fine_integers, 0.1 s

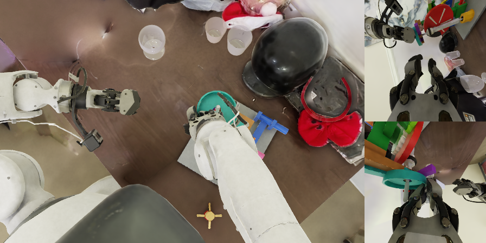R 366 100 271, 21 41 -89, -90 44 0, 4. L 290 237 240, 63 -77 -7, 19 24 -95, 13. Camera 203 -3 1264, 13 12 -98, 69 -72 0
36602,9963,27085,-14304,23054,3460,389,29037,23696,23972,-3699,18852,-15716,1340

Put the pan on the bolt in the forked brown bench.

36590,9876,27001,-14305,23047,3461,1646,29040,23714,23978,-3702,18854,-15722,1314
